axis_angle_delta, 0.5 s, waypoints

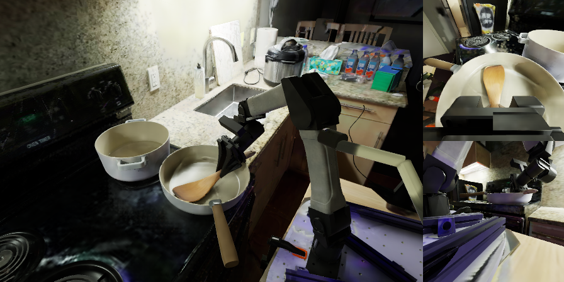R 348 -73 97, 36 81 -46, 91 -42 -2, 16. Camera 65 471 629, 42 -72 -55, -86 -51 0

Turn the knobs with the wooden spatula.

position: 0.1 -0.2 3.3; rotation: 0.76 0.28 -0.59 2.3; gripper: 0.0
